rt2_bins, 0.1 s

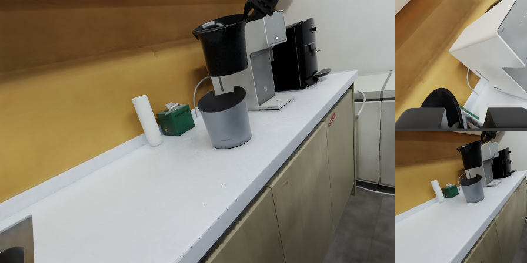R 572 -120 361, 87 -47 -12, -40 -55 -73, 10. Camera 204 451 279, 76 -57 -32, -65 -71 -28

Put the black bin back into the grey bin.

0 130 138 126 128 128 128 255
